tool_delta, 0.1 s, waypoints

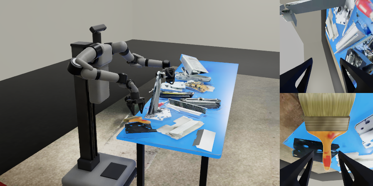R -15 743 1670, 14 96 -24, 84 1 54, 55. L 240 650 2066, 11 25 -96, 5 96 26, 63. Base. Camera 830, 0 34 94, 100 0 0

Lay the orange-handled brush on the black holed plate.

R499502516499499500496 L500500500500500500499 B500500500
